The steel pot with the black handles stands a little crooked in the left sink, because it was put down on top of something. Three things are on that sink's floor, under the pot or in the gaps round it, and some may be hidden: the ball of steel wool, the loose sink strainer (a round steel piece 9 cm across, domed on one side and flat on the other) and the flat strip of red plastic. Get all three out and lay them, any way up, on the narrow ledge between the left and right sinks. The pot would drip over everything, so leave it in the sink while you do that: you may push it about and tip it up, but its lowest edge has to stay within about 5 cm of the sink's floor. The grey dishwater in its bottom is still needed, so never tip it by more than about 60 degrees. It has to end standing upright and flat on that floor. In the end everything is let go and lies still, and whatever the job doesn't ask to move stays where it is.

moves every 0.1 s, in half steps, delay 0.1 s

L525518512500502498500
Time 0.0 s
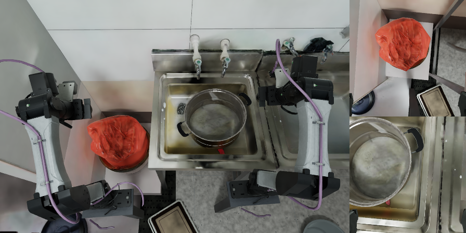C562 R588667359496588548600501507090 L411668347496589546600499509090

L552534525498504496500
L586558544499506494493
L605564558501506492493
L612572568503502492491
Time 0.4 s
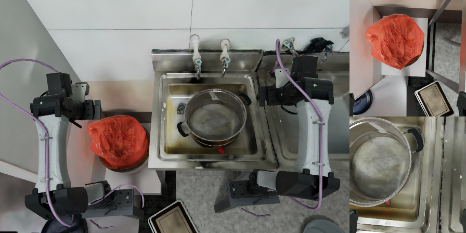C562 R588667359496588548600501507090 L423677351502591542600497501084

L612574576505500490494
L613574580507498491492
L615572583507496489495
L619570585509498489493
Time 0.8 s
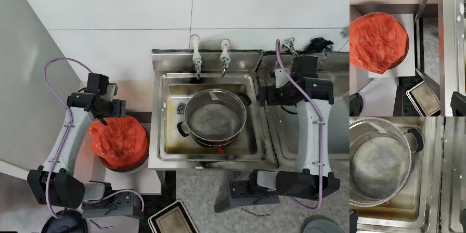C562 R588667359496588548600501507090 L443691360508592539600493495075

L621572585507498489495
L621574581507500489493
L623574581507500489495
L627568584509502487492
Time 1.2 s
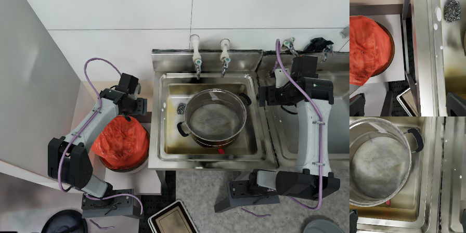C562 R588667359496588548600501507090 L463707370513592536599490491067

L631560588509502485494
L635554590511504485492
L635556588510504483495
L637560583507506485493
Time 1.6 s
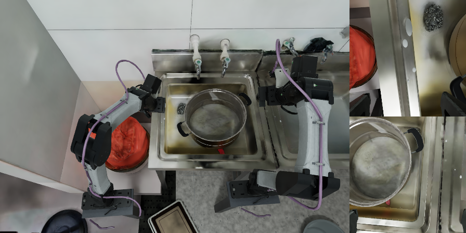C562 R588667359496588548600501507090 L483720381518592536598486487057

L636566578505508484495
L636568574503508484493
L634570568501508484500
L617560557499508486500
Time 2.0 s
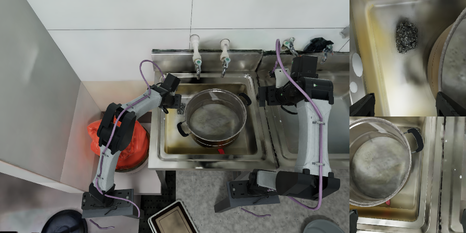C562 R588667359496588548600501507090 L503733393524590536597481482049

L602552547499506488500
L562530524499504492500
L530516505
L509508493
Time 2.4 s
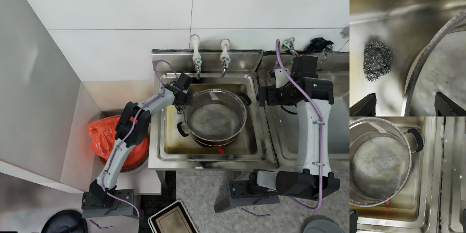C562 R588667359496588548600501507090 L515740400529588537595477479049

L507504495
L507504495
L507504495
L506504497
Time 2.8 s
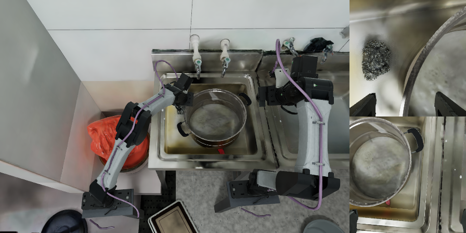C562 R588667359496588548600501507090 L515739400530588537595476480049

L504506496
L502508496
L500508496
L500506498
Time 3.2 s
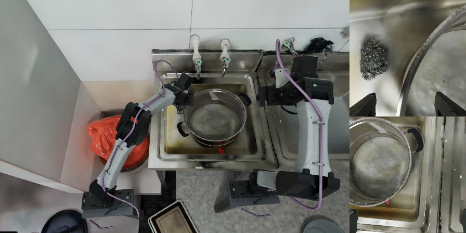C562 R588667359496588548600501507090 L515740399530588536595476480049

hold
hold
hold
hold
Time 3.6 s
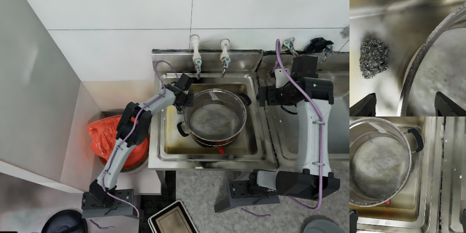C562 R588667359496588548600501507090 L516740399530589535595476480049

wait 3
L506520497
L513542491
L515562489
L513576487
L505574492
L498562500
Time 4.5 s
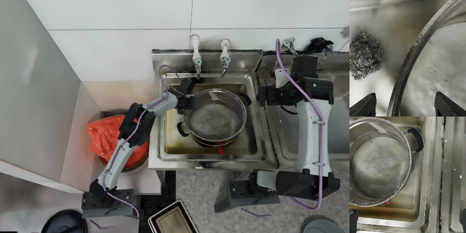C562 R588667359496588548600501507090 L518749397530589534595476479049

L496546504
L495536506
L496534504
L494538503
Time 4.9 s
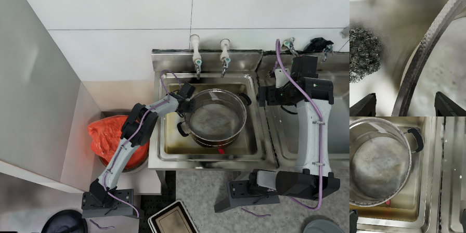C562 R588667359496588548600501507090 L519754397531589535595475479049

L492534499
L492526499
L492518499
L492518497
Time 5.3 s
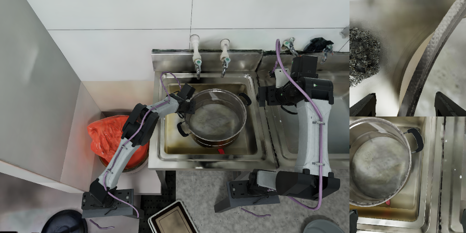C562 R588667359496588548600501507090 L519756398531588535594475479049

L490518497
L490518497
L490518497
L490518495
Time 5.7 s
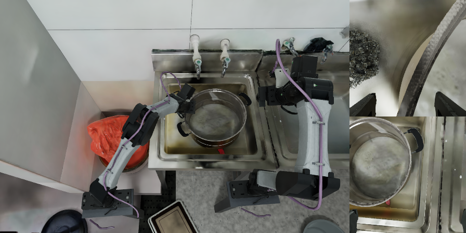C562 R588667359496588548600501507090 L519756398532588536594475479049

L488520495
L488520495
L488508495498498504490
L489496493496498504490
L489494493496498504483
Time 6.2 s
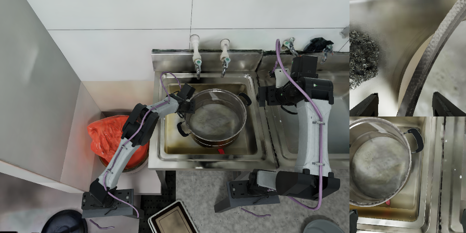C562 R588667359496588548600501507090 L519756398532588536594474479040

L489494493496498504488
L488492495498500504482
L488490495498500504488
L486490497497500506475
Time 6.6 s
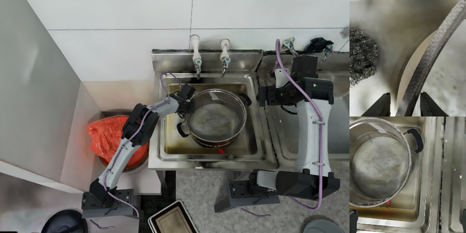C562 R588667359496588548600501507090 L519756398532588535594474478022

L488492497498498504478
L490494503500492502484
L488492505502494504486
L488492505502494504486
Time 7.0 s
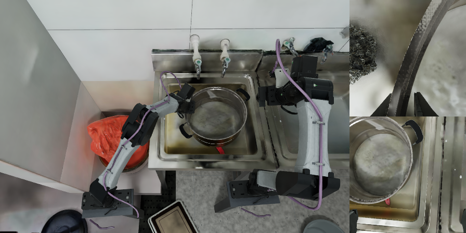C562 R588667359496588548600501507090 L519755397532589533594474478015

L488494505502494504486
L498482498500496504490
L509470491500498504490
L519458486498500504490
L530448481
L540438477500506500490
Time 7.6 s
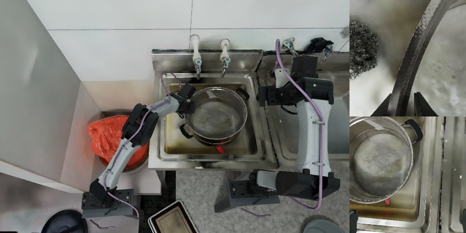C562 R588667359496588548600501507090 L519754395529590533595477480014

L548434476500508498490
L546440480499510494490
L544444484499510490490
L539450489499510488490
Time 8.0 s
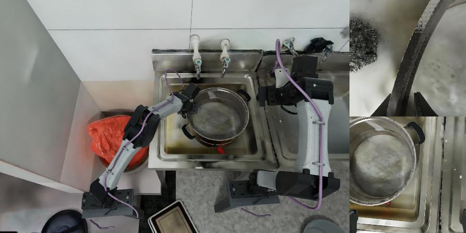C562 R588667359496588548600501507090 L521752393524592532596482480014

L537454493501508486490
L537452495501508486490
L537454495501508486490
L537454495501508486490
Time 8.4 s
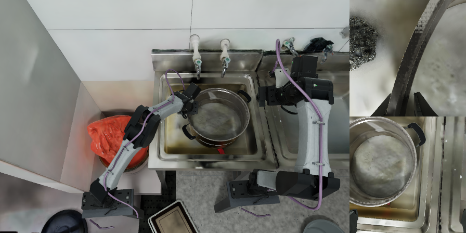C562 R588667359496588548600501507090 L521752393524592532596482480014

L534456497501508486490
L530460503503506486490
L524464506503504486490
L519464512505502486490
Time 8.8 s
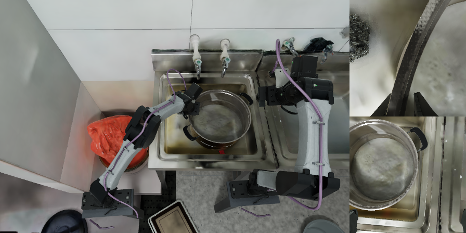C562 R588667359496588548600501507090 L523751390525592528595481477014

L517464518507500487490
L514464521507498487490
L514466521507498489490
L514466521507498489490
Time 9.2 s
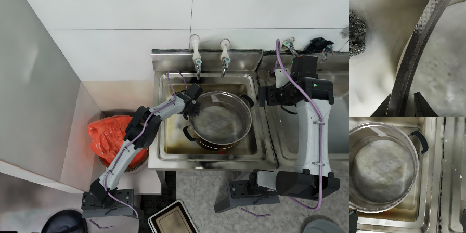C562 R588667359496588548600501507090 L524751389526593527595480476014

L511464511509496493490
L508462503510494497490
L505462494512492501490
L499460486514490505490
L501460492514490505490
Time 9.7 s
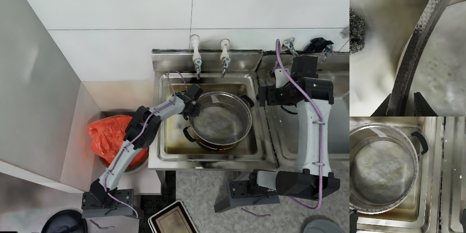C562 R588667359496588548600501507090 L523751387525593528595481476014

L502462502512490503490
L499468512512490501490
L492468519512490501490
L490470521512490501490
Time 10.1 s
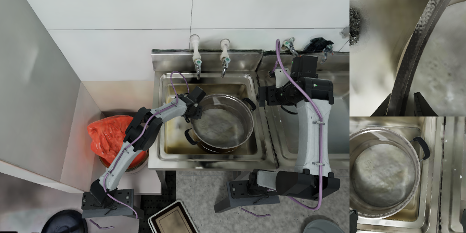C562 R588667359496588548600501507090 L525750385524593528595482475014

L490470521510490501490
L492470517510490499490
L497476514508492499490
L499484508506496499490
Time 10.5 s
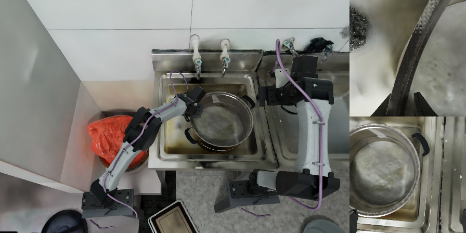C562 R588667359496588548600501507090 L524746386522592532596484478014

L501496506
L502506504
L500508500
L500508500
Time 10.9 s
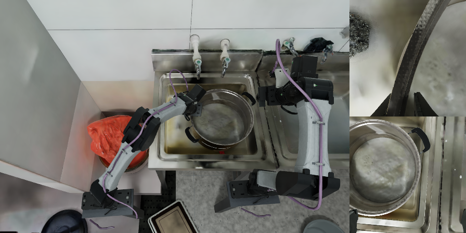C562 R588667359496588548600501507090 L524745387523591534596484479014

L500508500
L500508500
L500506500
L492498495500498504490
L485488489501496508490
L476476482503492512490
L468462479503488516490
L466440475504486518490
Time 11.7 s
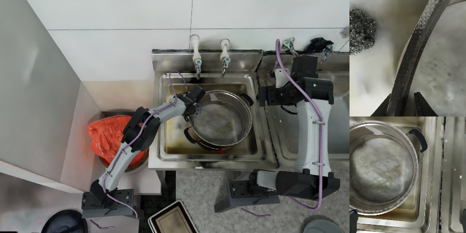C562 R588667359496588548600501507090 L521745386517592535598489481014

L465428469506484521490
R492552497496496500494 L455418464506480527490
R485602493490494499494 L445418459505478533490
R479644488486490499490 L433422458504476541490
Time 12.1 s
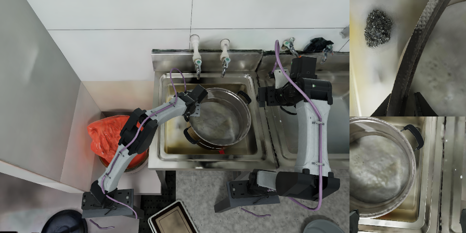C562 R588675358496590544600501507084 L518735382508592539599496488014

R476644496490488497493 L425420461504474547490
R477634506498488496490 L420414469503474553490
R479630510503488494494 L416404474505476555490
R479630512503488494490 L399410481507480555490
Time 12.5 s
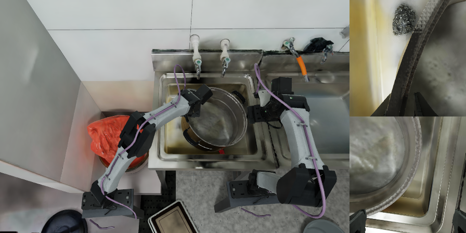C562 R583702353493595532599503513072 L512722378491591540599512496014

R479630514503488494493 L381436483505482559490
R476634518501488494490 L363464480498486562490
R476640516499488494494 L353462477494490566490
R473642516498490496494 L363456482497494560490
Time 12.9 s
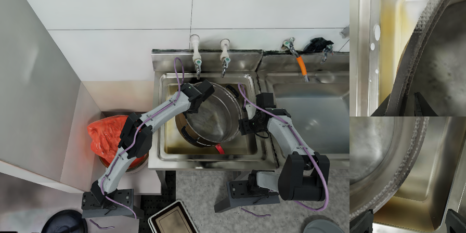C562 R579726351493597524598502520060 L504716376477589540597524503014

R472640518500490496500 L370448490501498554490
R468638521502490496500 L382446496504500551490
R464636521502492496500 L390450496504502551490
R460626523504492496500 L410462496502502546490
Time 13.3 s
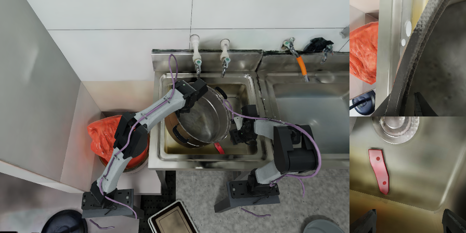C562 R574751348493599515596503527057 L495710376469586540595531506014

R456620524505494494500 L422476491498502544490
R459604512503494494500 L443480489497502536490
R464590503499496494500 L461480490498504526490
R478546518506500499500 L461478490500504528490
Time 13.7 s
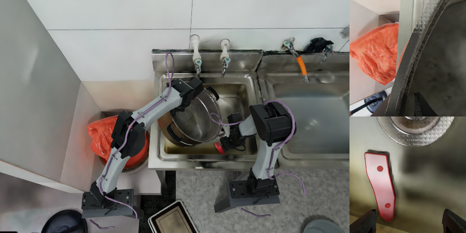C562 R567770347495599510595501533057 L490710377464584539593537506014

R488516525510504499500 L459478490499504530490
R496500522508504499500 L455478488499504532490
R499500508 L457478488499504532490
L459480490498502528490
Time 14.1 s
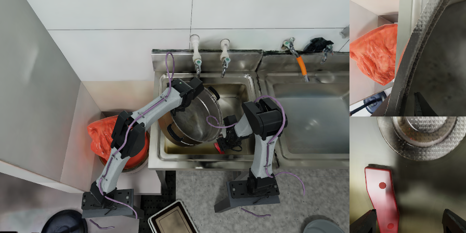C562 R566772351495599516595500532057 L489709377462583540592539506014

R500502496 L464484493498502524490
R500502496 L470486495500500518490
R502502496 L480492498501500514490
R502502496 L486496499501500508490
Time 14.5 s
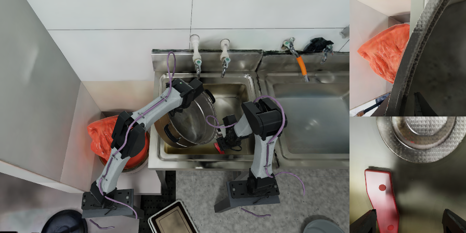C562 R566772351495599516595499531057 L486708376456580540588547504014

R503504494 L492498499
R503504492
R501502494
R500502496
